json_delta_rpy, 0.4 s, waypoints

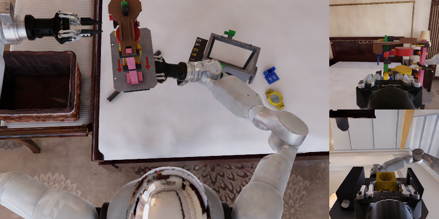R 478 106 410, -11 92 38, -99 -12 0, 48. L 531 191 564, 12 -98 -16, -99 -12 1, 26. Camera 51 11 1278, 31 -1 -95, 0 -100 1

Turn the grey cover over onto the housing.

{"right": {"position": {"x": -0.6, "y": -3.2, "z": 4.5}, "rotation": {"roll": -0.8, "pitch": 7.8, "yaw": 1.3}, "grip": 0.04}, "left": {"position": {"x": 0.3, "y": 0.2, "z": -0.7}, "rotation": {"roll": 0.3, "pitch": 0.0, "yaw": 0.2}, "grip": 0.27}}
